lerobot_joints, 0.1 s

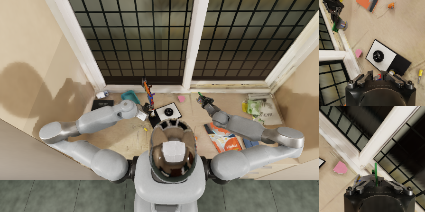R joints 14 20 -86 113 52 -14 29, 579 -266 201, 88 18 -44, 43 -70 57, 6. L joints -17 -22 57 -132 -1 30 52, 419 90 282, 44 -40 -80, -67 45 -59, 19. Camera -151 26 1309, 50 2 -86, 0 -100 -2
{"right_j1.pos": 14.0, "right_j2.pos": 20.3, "right_j3.pos": -85.6, "right_j4.pos": 112.6, "right_j5.pos": 52.3, "right_j6.pos": -13.7, "right_j7.pos": 29.0, "right_grip.pos": 6, "left_j1.pos": -16.6, "left_j2.pos": -22.1, "left_j3.pos": 56.6, "left_j4.pos": -132.2, "left_j5.pos": -1.1, "left_j6.pos": 30.3, "left_j7.pos": 52.4, "left_grip.pos": 19}

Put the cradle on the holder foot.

{"right_j1.pos": 14.6, "right_j2.pos": 20.0, "right_j3.pos": -86.5, "right_j4.pos": 114.7, "right_j5.pos": 47.1, "right_j6.pos": -12.3, "right_j7.pos": 27.6, "right_grip.pos": 0, "left_j1.pos": -15.8, "left_j2.pos": -19.8, "left_j3.pos": 54.7, "left_j4.pos": -135.7, "left_j5.pos": -2.0, "left_j6.pos": 32.6, "left_j7.pos": 46.8, "left_grip.pos": 19}
